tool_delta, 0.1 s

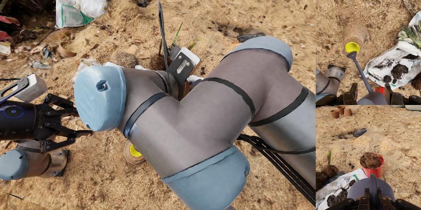R 100 345 201, 55 70 45, 64 -1 -77, 14. L -210 347 87, 53 83 16, -28 0 96, 48. Camera 788, -1 93 38, 100 1 0

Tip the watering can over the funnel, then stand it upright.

R501501503499499500486 L500500500500500500499
